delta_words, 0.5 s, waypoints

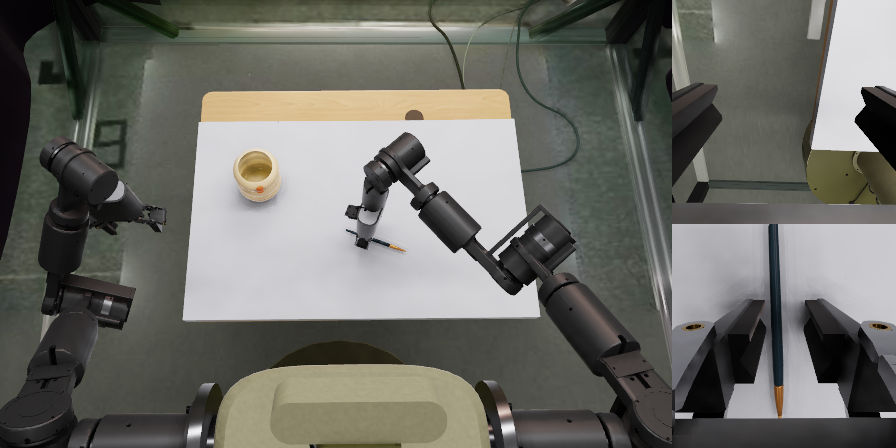R 85 1273 400, 1 100 0, 37 0 93, 25. L -399 1123 362, 2 100 -2, 100 -2 6, 78. Camera 1290, 1 95 32, 100 -1 0

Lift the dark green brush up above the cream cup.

R down 4 tipaway 0 open 2 L right 0 tipaway 0
